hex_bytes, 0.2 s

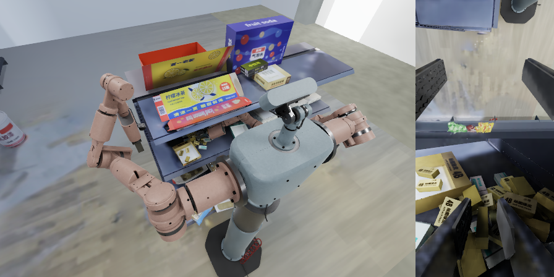R -61 968 848, -86 51 -7, -9 -1 100, 26. L -325 698 564, 2 100 -1, 50 -2 -87, 82. Camera 1003, 0 76 65, 100 0 0

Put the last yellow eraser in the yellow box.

80F7EB811805807801AB080080080080080080002F
